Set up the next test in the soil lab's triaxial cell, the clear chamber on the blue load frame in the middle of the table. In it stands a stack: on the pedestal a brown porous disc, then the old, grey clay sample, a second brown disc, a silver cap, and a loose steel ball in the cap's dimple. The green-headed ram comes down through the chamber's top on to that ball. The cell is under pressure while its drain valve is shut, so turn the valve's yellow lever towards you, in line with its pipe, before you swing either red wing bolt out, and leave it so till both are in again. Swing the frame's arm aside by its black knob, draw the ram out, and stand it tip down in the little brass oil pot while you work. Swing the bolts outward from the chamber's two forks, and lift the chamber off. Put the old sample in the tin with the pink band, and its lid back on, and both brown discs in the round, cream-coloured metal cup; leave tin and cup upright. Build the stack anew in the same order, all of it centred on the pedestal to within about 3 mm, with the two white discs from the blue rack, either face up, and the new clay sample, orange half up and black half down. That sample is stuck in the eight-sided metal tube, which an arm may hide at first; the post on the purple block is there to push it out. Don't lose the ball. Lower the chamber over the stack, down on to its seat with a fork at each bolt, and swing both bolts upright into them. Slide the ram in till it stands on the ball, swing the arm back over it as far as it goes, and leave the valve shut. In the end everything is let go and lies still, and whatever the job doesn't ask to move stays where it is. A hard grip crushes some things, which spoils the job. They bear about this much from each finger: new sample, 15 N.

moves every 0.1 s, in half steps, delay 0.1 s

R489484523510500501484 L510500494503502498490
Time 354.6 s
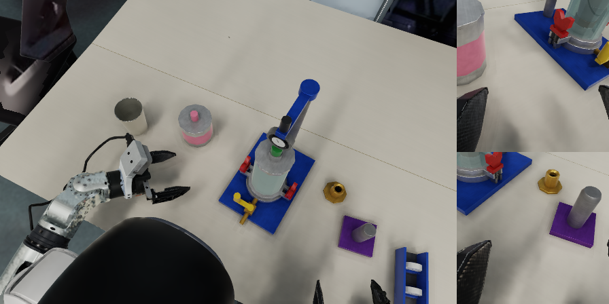C566 R549650259504543590599489500084e517633181 L477657311589533532540479411084e417642255

R480466548518500503484 L519502488506504499490
R473452563525498503492 L526502484508506498495
R477466547518498503500 L520500487506506499500
R476468545519498505484 L522498486508504498490
R472462554522500505484 L526498484511506498490
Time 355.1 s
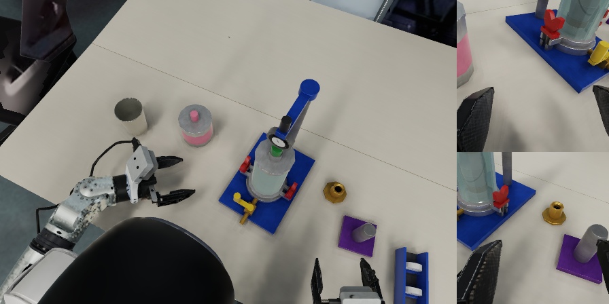C566 R546644268504532595600491499065e519637186 L480658308590531531538481409073e419643254

R467452565526498505491e522524540 L531498481511506498494
R473468545517498504500e521510522 L520500487506506499500
R471470544517496504484 L522498486508506498490
R471460553522498505484 L526500484510506496490
R467450565526498505491 L531502481510506496495
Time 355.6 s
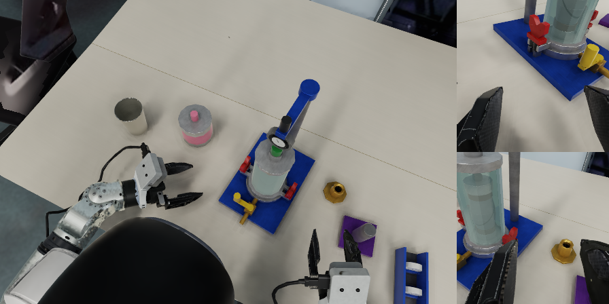C566 R541636280503517598600493499041e523641193 L485658305591528530535486407059e420644253

R475468543518498503500 L522500486506506499500
R473466540518498503491 L522500486506506499490
R470458542521500504492 L525500483508506498490
R462442554528498504500e509516558 L530500479510506496494
R473464536517498501500e512506535 L521502485506506499500
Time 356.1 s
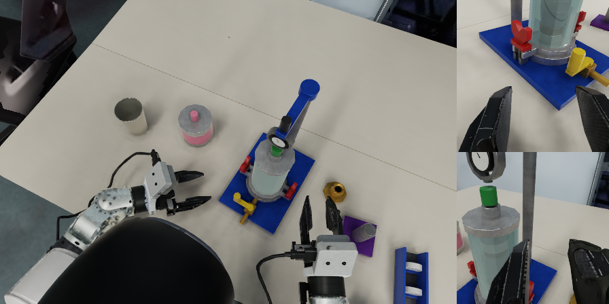C566 R535627290501500600600497499029e524646204 L490658302593524528531491405048e422646252

R469460530517498501500 L522502486506506499490
R464448529521498504500 L526500484508506498490
R457436533525498503500 L529500482510506496495
R465454524518498503500 L523500484508506498500
R469462519514500501500 L521500485505506497490
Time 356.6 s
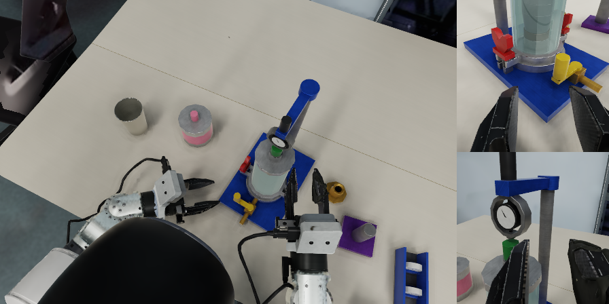C566 R528617298500485599600499500029e524648213 L494659299594522526527496404038e424647251

R474464518514500501500 L519500486503504498490
R474464518514498501500 L519500488503504498494
R477470516513498502500 L516500488503504498500
R481472512510500501500 L514498489503504498500
R483474510510500501500e510496520 L513498490
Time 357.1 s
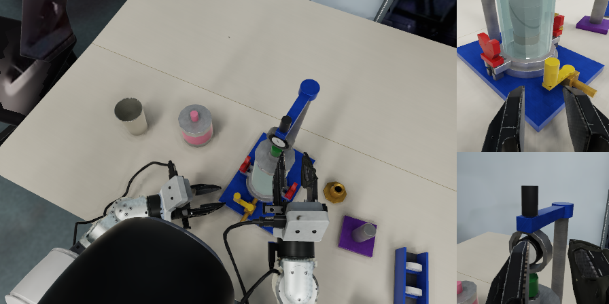C566 R524611301501477597600501500029e523649220 L497659297595520525525498403029e425648251

R484478508509498499500e512496516 L512498493503504498500
R484482508507498500500 L512498493
R484480508508498502500 L509500492
R484476508508498502500 L511500491
R487482506507498500500 L509498492
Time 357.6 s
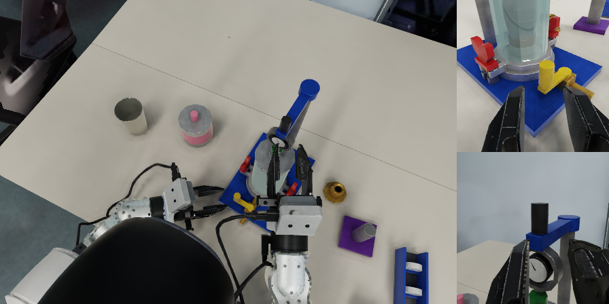C566 R521608303501473596600501499029e524649223 L498659296595519524524500403029e426648251

R492486502 L507498493
R494492501 L506498494
R496490500 L504498495
R496490500 L504498495
R496492500 L504498495
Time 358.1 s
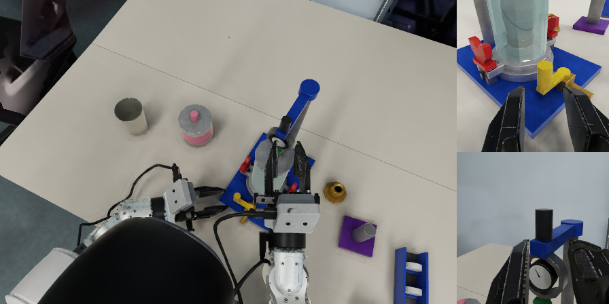C566 R521607303501471596600501500029e523649224 L499660296595519524524500403029e426648250

R496492500 L504498495
R497494499 L503498498
hold
hold
hold
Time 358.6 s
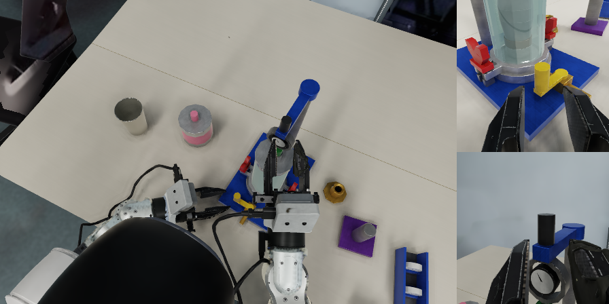C566 R520606303500470595600501500029e524648225 L499659295595519523524500403029e427648251

hold
R501492516 L517500504
R500486531 L530504507
R502494529 L526508505
R505502527 L521516504499500503493
R506500525 L521512504499500503493
R506496525500500500500 L522510505
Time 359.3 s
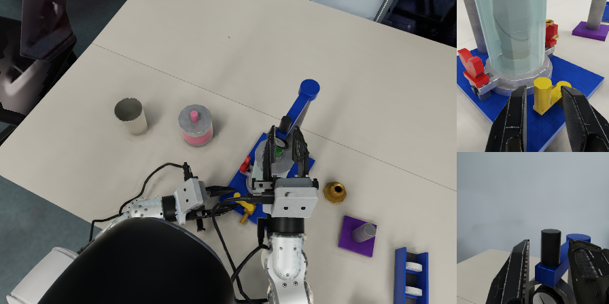C566 R520603308500469595600500500029e524647230 L505659296596517523523501403024e430650253

R505498520 L518510503
R504498514 L511510503
R500498507 L506508501498500501486
L501506502498500501486
L500504500500500500493
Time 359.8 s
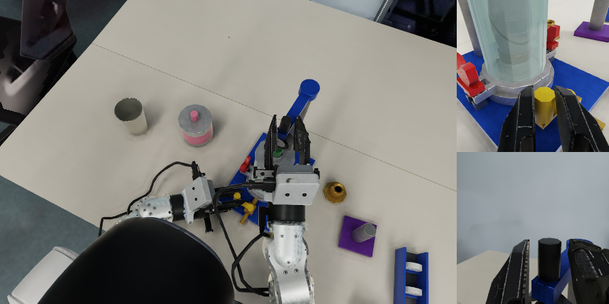C566 R521602311500469595600501500029e524646233 L507660297596518523523501403014e432651254

hold
hold
hold
R506498499 L500504500498500501504
R512498497
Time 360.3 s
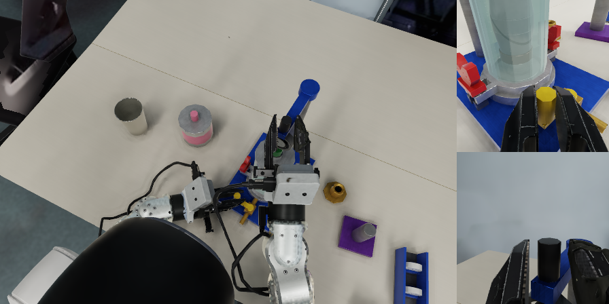C566 R521602311501469595600501500029e524646233 L507660297596517523523501403013e432651254

R517500497
R514500496
R511500498
R508502498
R504502500
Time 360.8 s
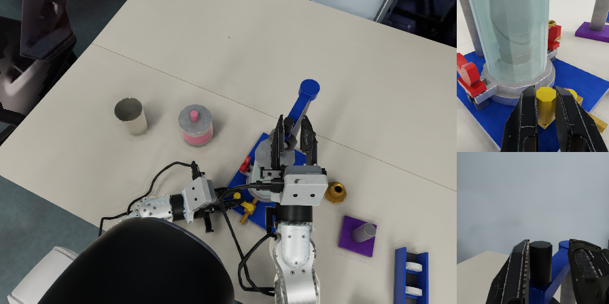C566 R523602311500469595600500500029e525646233 L507660297596517523523501403013e432651254

hold
R503502498
R502502499
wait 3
R519502493500494500500 L496502493
R537502487500486500500 L492502484
R553500486500484500500 L492502475
